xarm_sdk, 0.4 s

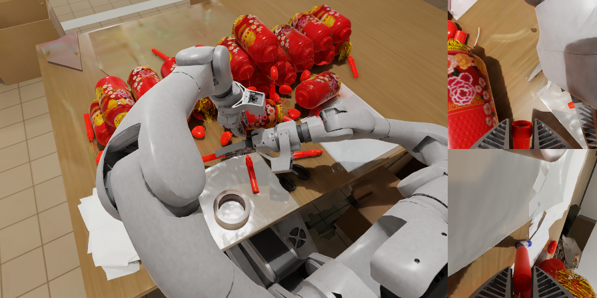R 450 28 68, 53 73 -43, -8 54 83, 20. L 477 -76 85, 3 -36 -93, -66 69 -29, 23. Camera 55 287 749, 48 -33 -81, -56 -83 0
right.set_servo_cartesian([449.7, 27.6, 68.3, 117.1, 20.3, 154.1])
right.set_gripper_position(140)
left.set_servo_cartesian([476.8, -76.1, 84.6, -162.7, -12.4, -140.4])
left.set_gripper_position(163)

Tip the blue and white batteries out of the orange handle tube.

right.set_servo_cartesian([433.0, 11.5, 61.3, 117.7, 19.6, 154.6])
right.set_gripper_position(0)
left.set_servo_cartesian([476.8, -76.1, 84.6, -162.6, -12.3, -140.4])
left.set_gripper_position(0)
